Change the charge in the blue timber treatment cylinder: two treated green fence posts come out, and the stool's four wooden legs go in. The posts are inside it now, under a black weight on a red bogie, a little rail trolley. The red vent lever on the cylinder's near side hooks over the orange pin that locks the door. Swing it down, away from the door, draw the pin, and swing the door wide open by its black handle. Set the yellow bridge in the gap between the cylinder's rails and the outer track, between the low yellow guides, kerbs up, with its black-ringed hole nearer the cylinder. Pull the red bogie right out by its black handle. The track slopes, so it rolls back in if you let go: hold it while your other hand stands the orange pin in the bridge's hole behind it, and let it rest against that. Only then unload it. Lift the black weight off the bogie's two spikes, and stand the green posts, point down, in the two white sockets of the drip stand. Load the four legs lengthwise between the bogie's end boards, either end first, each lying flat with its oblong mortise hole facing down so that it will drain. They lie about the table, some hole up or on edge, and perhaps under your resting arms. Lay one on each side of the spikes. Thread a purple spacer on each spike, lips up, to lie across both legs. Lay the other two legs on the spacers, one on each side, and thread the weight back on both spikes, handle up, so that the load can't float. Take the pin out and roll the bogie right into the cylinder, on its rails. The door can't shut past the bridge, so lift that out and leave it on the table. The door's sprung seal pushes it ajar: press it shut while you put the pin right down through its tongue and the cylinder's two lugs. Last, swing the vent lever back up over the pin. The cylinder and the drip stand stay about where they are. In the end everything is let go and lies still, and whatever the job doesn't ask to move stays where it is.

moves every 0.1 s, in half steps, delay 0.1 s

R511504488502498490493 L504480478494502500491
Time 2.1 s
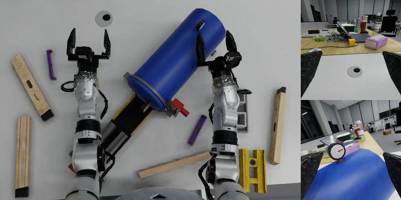C577 R538664338486481597594530519082e546670246 L458671344499492600600502501082e462664251

R521508476504494480493 L510462457490504498491
R528504468507492472500 L519434443490506498495
R518496478507494481500 L521440466496506498500
R513496478508494482493 L523460456493508498491
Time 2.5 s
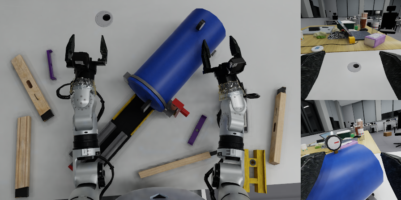C577 R542667333481482596596518523075e549671243 L459664336501497600600502500074e461670242

R515498471508494479493 L524478442489508499491
R522502465509494474500 L527476425486510499495
R513496475508494479500 L523478448492508499500
R510496475508494479493 L525484446492510499492
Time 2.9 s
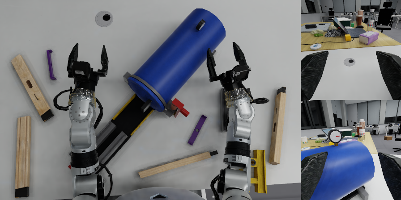C577 R544668328474481595596506527069e553672239 L462660326505504600600501495065e461673235

R510498469506494476493 L527490437489512499492
R512502463507494472500 L530490423486514499500
R507496475507496481500 L525492443490512501500
R503496473507496481493 L528496444489514499492
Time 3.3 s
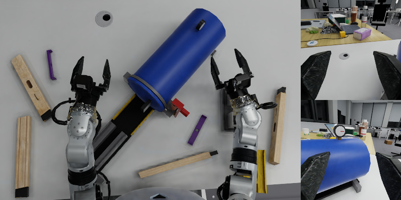C577 R545669323468482593595492531062e556672235 L467658315511509599599501489057e459674229

R503498468507494478493 L531500435486516502492
R504500462509492471500 L536502420483520502495
R503498473508496479500 L525502441486514502500
R499498469507496478493 L526508442484516503492
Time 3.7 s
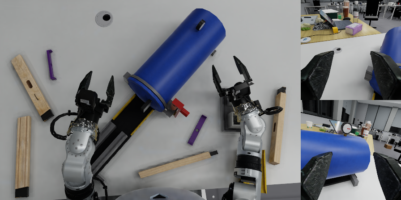C577 R545670317462484591591479534056e558672231 L472656304520516597598501479049e455673225

R495500461507494475493 L531512435480520504492
R494500457507494472500 L534512430478522506495
R488500450511492467493 L550510424474532504500
R480500441511490461493 L556506424473534500500
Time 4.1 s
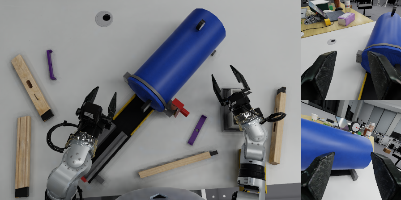C577 R543672310456487589585464537046e560672224 L476659294529529591594506468041e442666223

R473500433513490457494 L549516435469534504500
R466500431514490456500 L544520448469530504500e466452522
R462498432514490456500 L535524467470528508500e491478538
R460498431513490457500 L517538480469526516500
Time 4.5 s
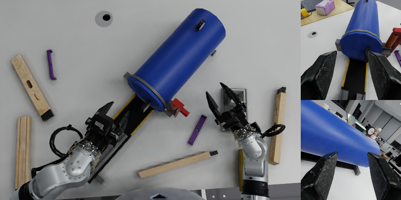C577 R537674298447494585570441540040e561671215 L486660284546544577585504447041e430654226

R473496452509494471500 L501536492474514513500
R473498454510494472500 L497544503474512513500
R472500453507494472500 L497546508475514514500
R471502449507494472500 L492550512476512516500
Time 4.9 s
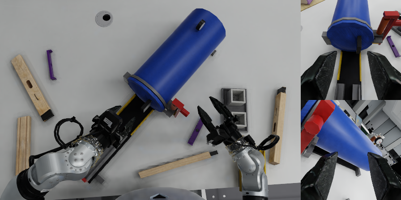C577 R531674288442500581556427540040e560669207 L488666284550558564577503436041e430651232

R476498457507496478500 L487536509484504512500
R482498465505496482500 L488520505491498505500
R488498471504498483500 L488508505
R490500477502498487500 L490502506
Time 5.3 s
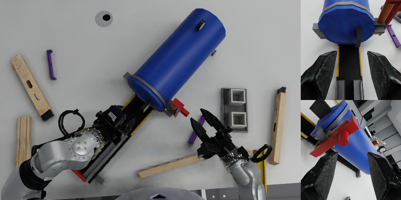C577 R527674282439504579545419539040e559667201 L487670284550564558575502433041e431651235

R493502480502500490500 L490502506
R495504483501500492500 L490502506
R495502483501500492500 L491502505
R495502483499500493500 L491502505
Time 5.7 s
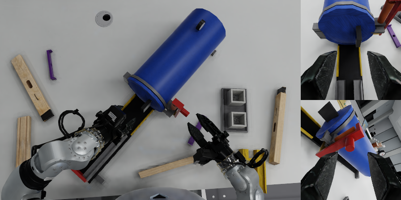C577 R525674279438506579540416538040e558666198 L487671284550564558575502433041e431651235

R495504483499500493500 L491502505
R499504487 L491500505
R502504493 L490500506
R505504496 L490502506
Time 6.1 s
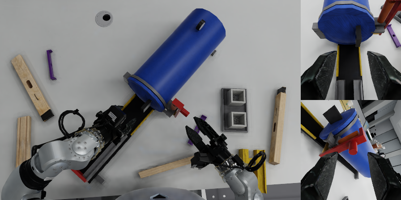C577 R524674277438507578537415537040e557665197 L487671284550564558575502433041e431651235

R505504496 L490500506
R505504496 L490500506
R505504496 L490500506
R507506496 L490502506
R507506496 L490500506
R507506496 L490500506
R507506496 L490502506
R507506496 L490502506
R506504498 L490500506
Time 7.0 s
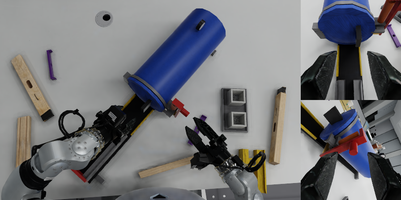C577 R524674277438508578537415538040e557665196 L487671284550564558575502433041e431651235

R504502499 L490500506
L490502506
L490502506
L490500506
L490500506
L490500506
L490502506
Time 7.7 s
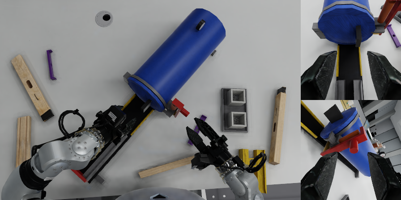C577 R524674277439508579537415538040e557665197 L487671284550564558575502433041e431651236

L490500506
L490500506
L490500506
L490502506
L490500506
L490500506
L490500506
R493504519500498500500 L509514511499492498500
R489508536500496500500 L526526514499488498500
R490510531 L523524511497490500500
R486512523 L510526518497490503500
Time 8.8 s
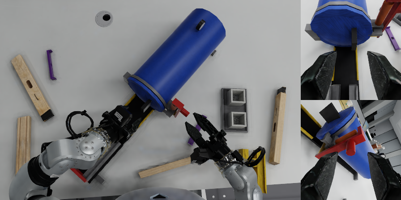C577 R523674281438507578537415538040e557667200 L492673284550564559576501435041e434654238

R482510522 L506524522498492501500
R480508523 L508524525500492500500
R488508513 L500516521501494502500
R492504507 L499512517
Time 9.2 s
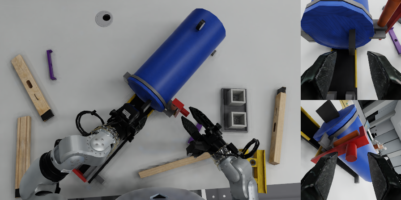C577 R521675284438508578537416539040e557669204 L495677287548564560577501436041e437657240

R494502502 L499512517
R496500501 L502512517
R496498501 L500512518
R497498503 L499512517
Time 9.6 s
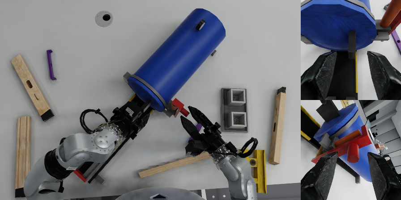C577 R521676285438508578537416539040e556670204 L496679289548565560577502436041e439658240

R497498503 L499512517
R496498501 L496506514
L494502511
R496498501502498499494 L494500508500496500494
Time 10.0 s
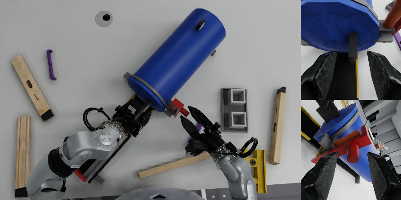C577 R521676285438508578537416539040e556670204 L497680290548565560577502436041e440659241

R496498501502498499494 L494500508500496500494
R496498501502498499487 L492500507500496500487
R496498501502498499487 L492500507499496498487
R497498503502498499487 L492500507499496498487
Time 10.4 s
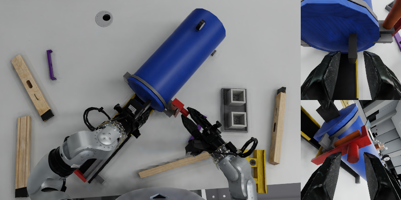C577 R521676285437508578537416539024e556670204 L497680290548565560577502436025e440659241

R498500501502500499487 L492500507500496500487
R499502498500500500488 L492500507500496500488
R499500498500500500491 L492500507500496500491
R500500500500500500494 L492500507500496500493
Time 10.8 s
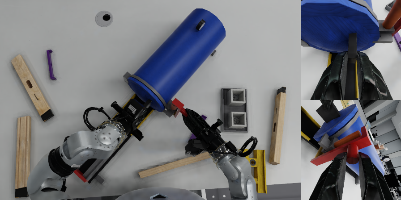C577 R520676285437508577536415539015e557670205 L497680290548565559577502436010e440659241

R500500500500500500495 L492500507500496500494
R500500500500500500504 L492500507500496500495
L492500507500496500495
L492500507500496500504
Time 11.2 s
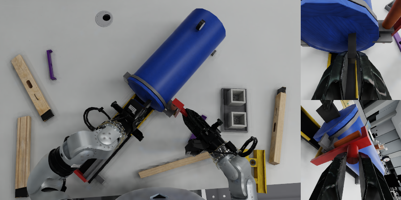C577 R520676285437508577536415539015e557670205 L497680290548565559577502436010e440659241

L492500507
L492500507
L492500507
L494500505
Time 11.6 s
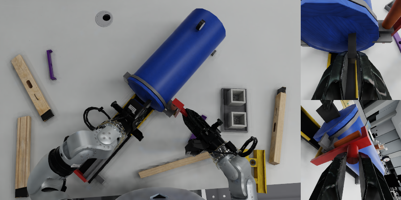C577 R520676285437508577536415539015e557670205 L497680290548565559577501436010e440659241

L494500505
L494500505
L492500507
L492500507
L494500505
R509502511488504508500 L494500505
R517504522474508515500 L494500505
R525510529462512520500 L494500505
R528514532459512520500 L494500505
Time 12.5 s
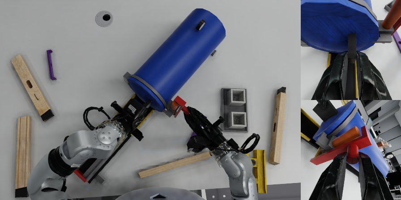C577 R522676287439513578544423547015e557671207 L497680290548565559577501436010e440659241

R526518530459512520500 L494500505
R526520530459512520500 L494500505
R524524527458510519500 L494500505
R524528527456510520500 L494500505
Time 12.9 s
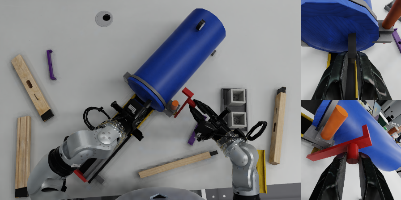C577 R526679292441525577555443561015e558672213 L497680290548565559577501436010e440659241

R523532523456508520500 L494500505
R521532521458508519500 L494500505
R519536518456506517500 L494500505
R517538517456506517500 L494500505
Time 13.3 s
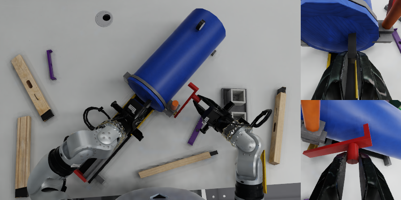C577 R529683295441537571563466570015e559672220 L497680290548565559577501436010e440659241

R515540514456506517500 L494500505
R512538511458504516500 L494500505
R508528506470502511500 L494500505
R505526503478502509500 L494500505
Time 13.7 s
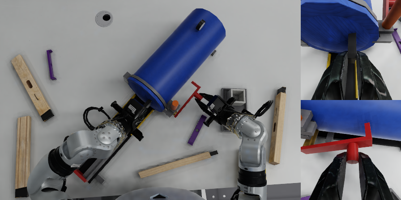C577 R531689297438547562566489574015e560672226 L497680290548565559577501436010e440659241

R505522503486502505500 L494500505
R505522503486502505500 L494500505
R504522502487502503500 L494500505
R504522502487502503500 L494500505
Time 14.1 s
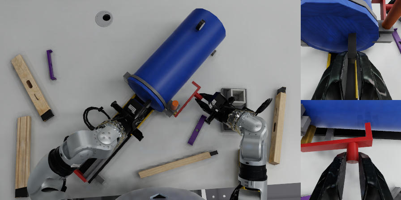C577 R531691298437550559567497574015e560671229 L497680290549565559577501436010e440659241

R504520502487500503500 L494500505
R504518502489500502500 L494500505
R503512500493500501500 L494500505
R503506500 L494500505
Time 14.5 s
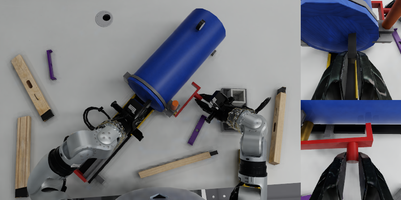C577 R532694298436551557567502574015e560671230 L497680290549565559577501436010e440659241

R503502500 L494500505
L494500505
L494500505
L494500505
L494500505
L494500505
L494500505
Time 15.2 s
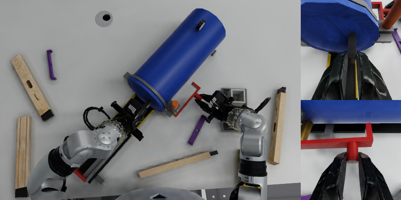C577 R532694298436552556567502574015e560671230 L497680290549565559577501436010e440659241

R503502500499502498518 L494500505
R503502500500502500518 L494500505
R500498503503500500510 L494500505
R500494506 L494500505
